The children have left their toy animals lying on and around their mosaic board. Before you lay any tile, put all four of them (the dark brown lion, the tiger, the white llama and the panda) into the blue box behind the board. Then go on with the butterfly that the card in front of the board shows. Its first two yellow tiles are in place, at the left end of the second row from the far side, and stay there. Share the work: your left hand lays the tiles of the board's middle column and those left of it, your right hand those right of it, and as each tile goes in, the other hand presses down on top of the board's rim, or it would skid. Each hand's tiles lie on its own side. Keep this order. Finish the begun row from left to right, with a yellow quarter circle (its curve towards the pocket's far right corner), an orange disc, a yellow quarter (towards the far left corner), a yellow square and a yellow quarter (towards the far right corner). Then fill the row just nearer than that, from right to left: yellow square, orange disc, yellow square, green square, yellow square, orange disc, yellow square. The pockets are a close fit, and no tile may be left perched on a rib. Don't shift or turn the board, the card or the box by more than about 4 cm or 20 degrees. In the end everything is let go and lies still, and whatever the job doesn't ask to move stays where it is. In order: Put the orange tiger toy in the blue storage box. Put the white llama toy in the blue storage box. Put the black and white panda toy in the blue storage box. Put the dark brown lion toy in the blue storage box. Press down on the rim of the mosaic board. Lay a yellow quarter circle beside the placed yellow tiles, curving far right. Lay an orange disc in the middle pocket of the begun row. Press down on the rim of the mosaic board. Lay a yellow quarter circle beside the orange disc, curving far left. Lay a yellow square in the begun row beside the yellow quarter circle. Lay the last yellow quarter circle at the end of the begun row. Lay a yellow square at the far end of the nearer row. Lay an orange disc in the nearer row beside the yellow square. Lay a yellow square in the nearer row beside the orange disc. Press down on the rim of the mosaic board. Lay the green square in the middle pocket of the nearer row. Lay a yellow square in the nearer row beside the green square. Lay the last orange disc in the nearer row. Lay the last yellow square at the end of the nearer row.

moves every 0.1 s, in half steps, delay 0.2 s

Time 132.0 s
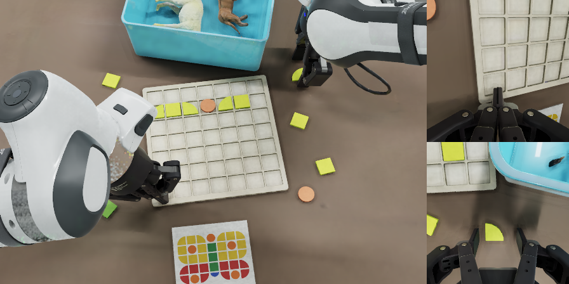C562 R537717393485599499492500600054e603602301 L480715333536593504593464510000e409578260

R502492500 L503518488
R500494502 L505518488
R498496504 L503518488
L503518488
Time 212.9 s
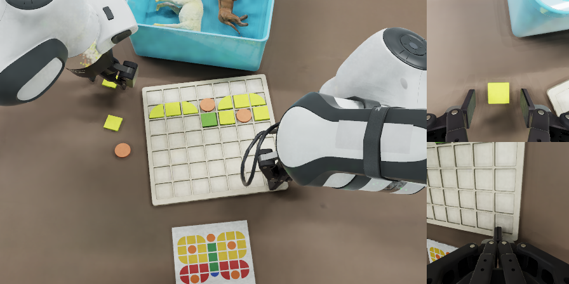C562 R521714340464593495592536513000e589580264 L454715388508596525595500468055e400585292

R507518481
R507518481 L500500500500500500460
R507518481 L500500500500500500460
R507518481 L500502500500500500460
R507518481 L500502500500500500463
R507518481 L500500500500500500477
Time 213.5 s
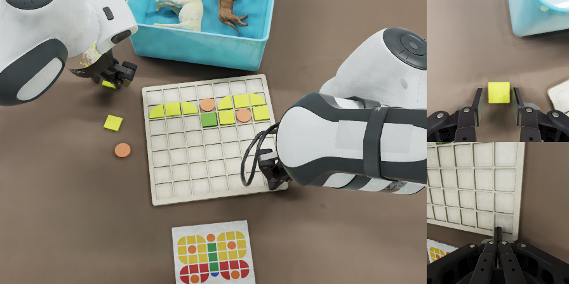C562 R521714340464593495592536513000e589580264 L454715388508596525595500468023e400585292

R507518481 L500500500500500500477
R507518481 L500496500500500500477
R507518481 L500494500
R507518481 L502484500
R507518481 L502474498
R507518481 L517464491496494496490
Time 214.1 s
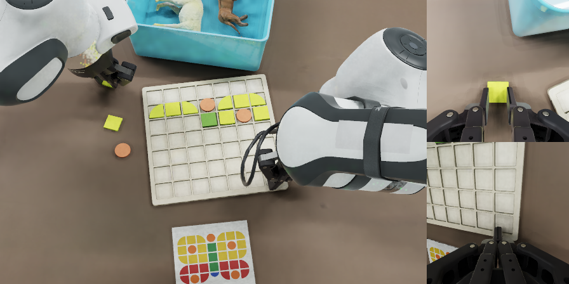C562 R521714340464593495592536513000e589580264 L454715388508596525595501468024e400585291

R507518481 L531456482494490494490
R507518481 L554452468487484493490
R507518481 L573452458483478491490
R507518481 L602458444477466490490
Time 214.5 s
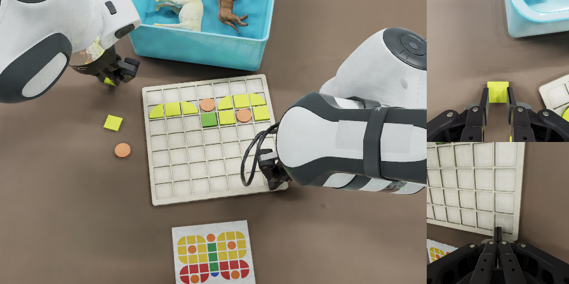C562 R521714340464593495592536513000e589580264 L457711386507597524596499473024e402584288

R507518481 L627466432473458488490
R507518481 L639480427469454488490
R507518481 L643490427469454486490
R507518481 L626504440471460486490
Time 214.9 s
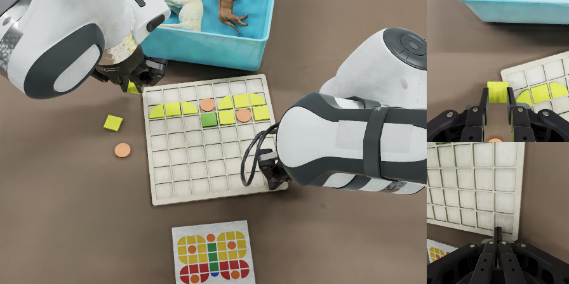C562 R521714340464593495592536513000e589580264 L471705376506599515600496492024e406582284

R507518481 L613516453473466486490
R507518481 L586530471475476486490
R507518481 L567536485479484488490
R507518481 L546536496483490489490
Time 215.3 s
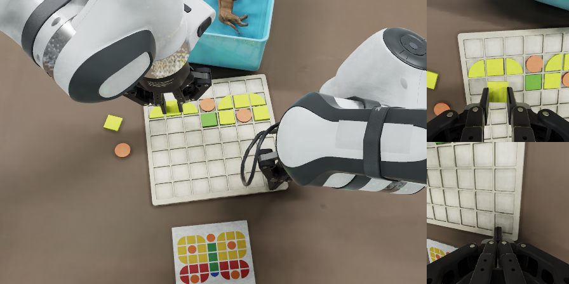C562 R521714340464593495592536513000e589580264 L485705366505600508599494511024e409583286

R507518481 L532534504487494491490
R507518481 L525524506491498493490
R507518481 L523518508493500492490
R507518481 L523512510495500492490
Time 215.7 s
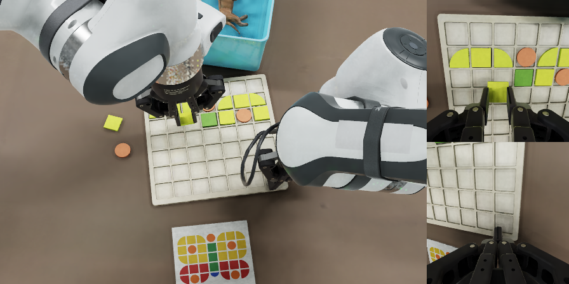C562 R521714340464593495592536513000e589580264 L488709365507600503599493515024e409585290

R507518481 L523508510495500492490
R507518481 L525508510495500492490
R507518481 L525508510495500492490
R507518481 L525508510495500492490
R507518481 L523508508496500494490
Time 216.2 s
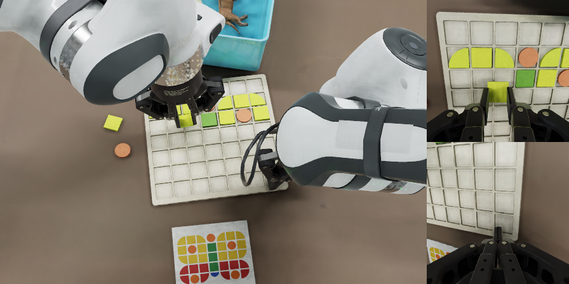C562 R521714340464593495592536513000e589580264 L488709365507600503598493516024e409586291

R507518481 L517508507498500494490
R507518481 L510504503
R507518481 L504500502
R507518481
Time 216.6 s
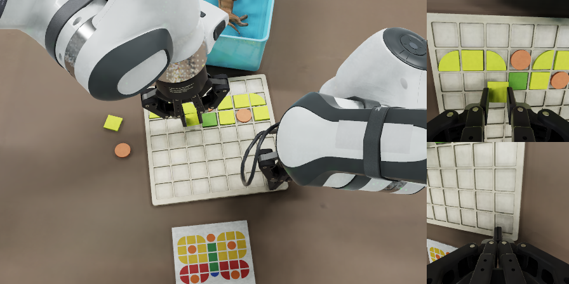C562 R521714340464593495592536513000e589580264 L491711366510600501598490516024e409587294

R507518481 L498494500
R507518481 L496494498
R507518481 L496496498
R507518481 L496496498
R507518481 L494496498
R507518481 L494496498
R507518481 L494496498
R507518481 L494496498
R507518481 L494498496
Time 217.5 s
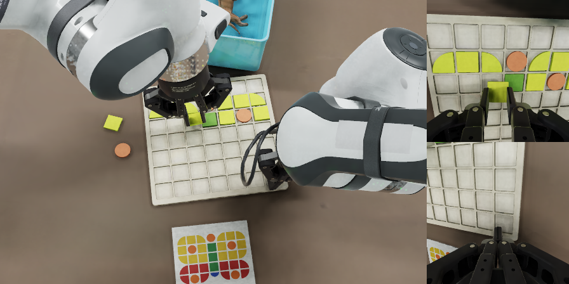C562 R521714340464593495592536513000e589580264 L492711366511599501598489516024e409588295

R507518481 L494500496
R507518481 L496502494
R507518481 L496502496
R507518481 L498502498
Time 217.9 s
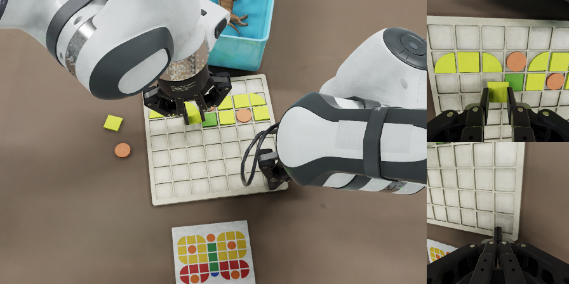C562 R521714340464593495592536513000e589580264 L491710366510599502598490516024e409587294

R507518481
R507518481
R507518481
R507518481
R507518481 L502502500
R507518481 L502504498
R507518481 L502508498
R507518481 L502512498
R507518481 L502516500
R507518481 L504520500
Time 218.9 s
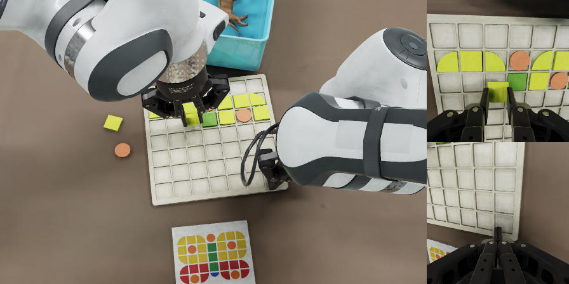C562 R521714340464593495592536513000e589580264 L490711366510600501598490516024e409587294

R507518481 L506520500
R507518481 L506520502
R507518481 L508518501
R507518481 L508516503
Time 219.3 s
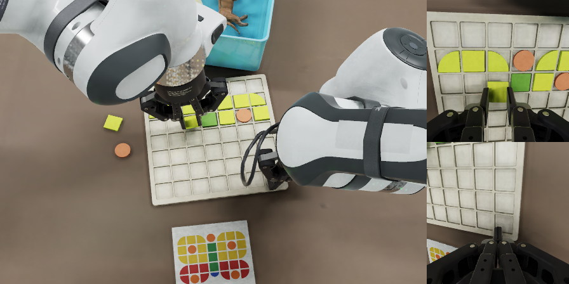C562 R521714340464593495592536513000e589580264 L490712365510600501598490516024e409587294

R507518481 L508514503
R507518481 L508514505
R507518481 L508514505
R507518481 L508512505
R507518481 L508510503
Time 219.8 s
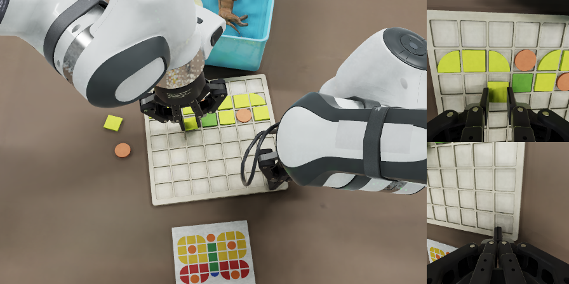C562 R521714340464593495592536513000e589580264 L490713365510600502598490516024e409587294

R507518481 L506508504
R507518481 L504504504
R507518481 L504504504
R507518481 L504504504
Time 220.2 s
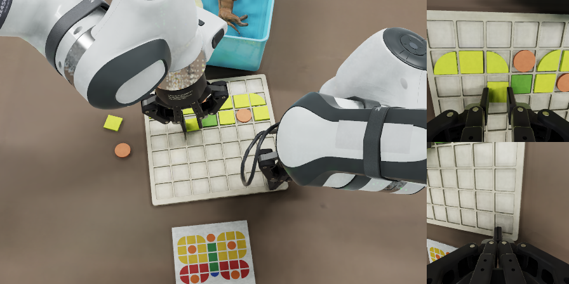C562 R521714340464593495592536513000e589580264 L490714365510599502598490515024e409588295

R507518481 L504504502
R507518481 L502504500
R507518481 L502504500
R507518481 L502504500
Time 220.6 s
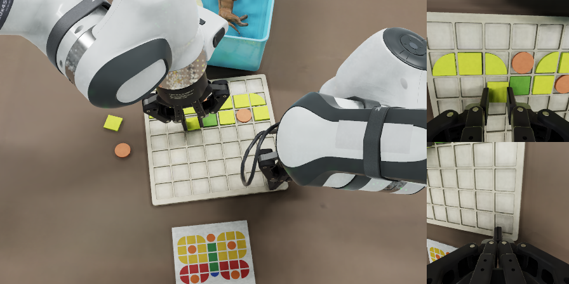C562 R521714340464593495592536513000e589580264 L491714366510599502598490516024e409588295

R507518481 L502504500
R507518481 L502504500
R507518481 L502504500
R507518481 L502504500
R507518481
R507518481
R507518481
R507518481 L496504500
R507518481 L490506503
R507518481 L484506503
R507518481 L478508504
R507518481 L478508504
R507518481 L478508504
R507518481 L481506508
R507518481 L481504512
R507518481 L481502516
R507518481 L483500519
R507518481 L485500515
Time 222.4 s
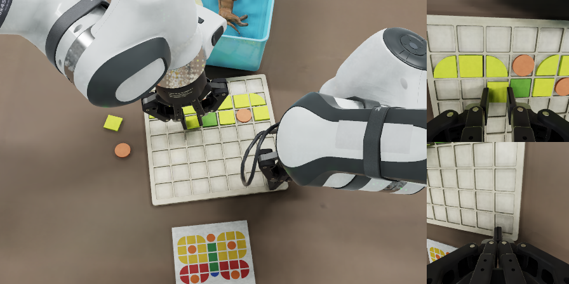C562 R521714340464593495592536513000e589580264 L490714367510599502598489517024e409588296

R507518481 L487500511
R507518481 L490500503
R506518479 L494502494
R506518479 L494502494
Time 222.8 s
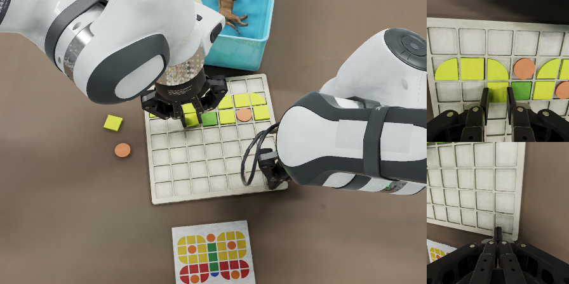C562 R521714340464593495592537513000e589580264 L490714368511599502598489517024e409588296

R506518479 L494502494
R506518479 L494502494
R506518479 L494502494
R506518479 L494502494
R506518479 L494502494
R506518479 L494502494
R506518479 L494502494
R506518479 L494502494
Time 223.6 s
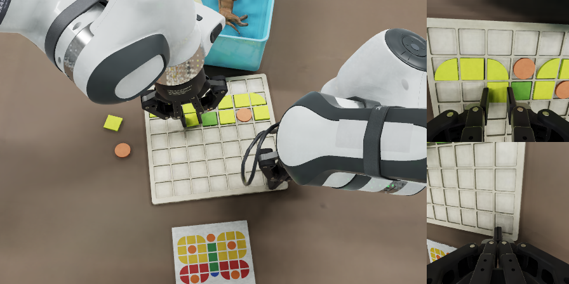C562 R521714340464593495592537513000e589580264 L490714368511599502598489516024e409588296

R506518479 L494502494
R506518479 L494502496
R506518479 L494502496
R506518479 L494502496
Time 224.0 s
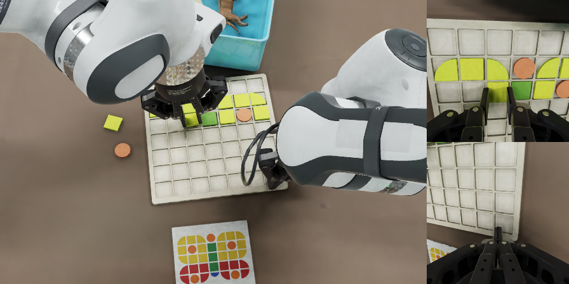C562 R521714340463593495592537513000e589580264 L490714367511599502598489515024e409588296

R506518479 L494502496498500502514
R506518479 L494500496498500502508
R506518479 L496500496498500502508
R506518479 L500494502
R506518479 L506488504
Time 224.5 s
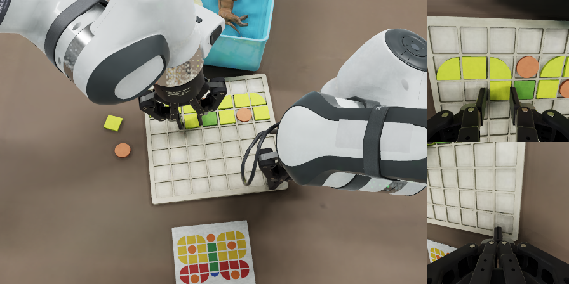C562 R521714340463593495592537513000e589580264 L489715367509600501598491515032e409588296

R506518479 L510482503
R506518479 L510472503
R506518479 L512462503
R506518479 L508448501500492500500
R506518479 L504438502500484502500
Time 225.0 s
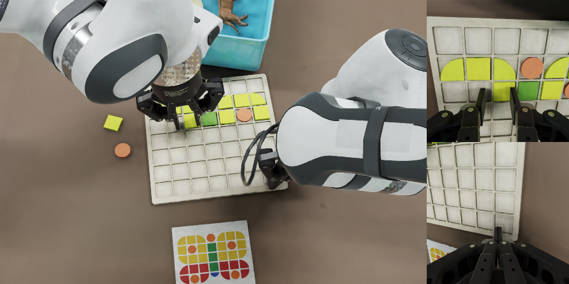C562 R521714340463593495592537513000e589580264 L488715367509600500598491515031e408588296

R506518479 L494430498500468506500
R506518479 L484426497501452510500
R506518479 L469434488503428516500
R506518479 L461442483504412520500
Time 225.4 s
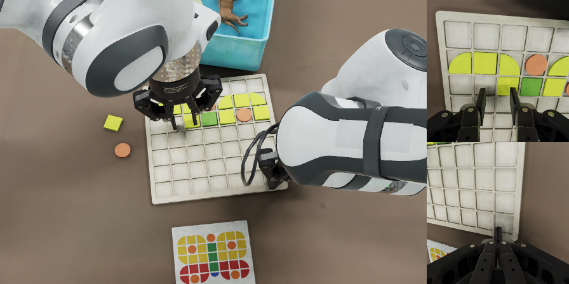C562 R521714340463593495592537513000e589580264 L486712365505600497597496525031e409587294

R506518479 L448456478508394523523
R506518479 L442466472510386529523
R506518479 L436474471516380531521
R506518479 L432478473521380535509
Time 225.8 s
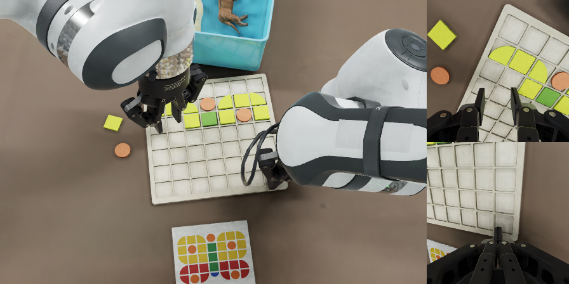C562 R521714340463593495592537513000e589580264 L478709362494600495574508566045e409585289

R506518479 L434482479527388534500
R506518479 L436486481529396534500
R506518479 L449490486530414528500
R508518479 L459496491530428524500
